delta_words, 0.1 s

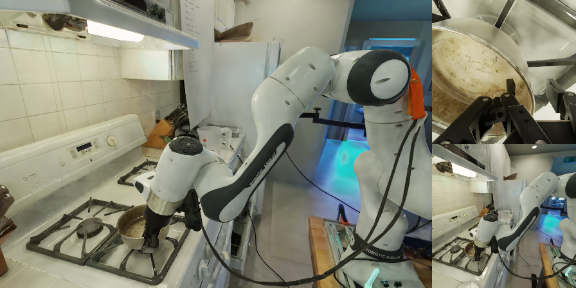R -178 468 465, -36 92 14, 20 23 -95, 37. Camera 520, 1 33 94, 100 -4 0

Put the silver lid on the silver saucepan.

R right 1 up 42 near 15 cw 1 open 15
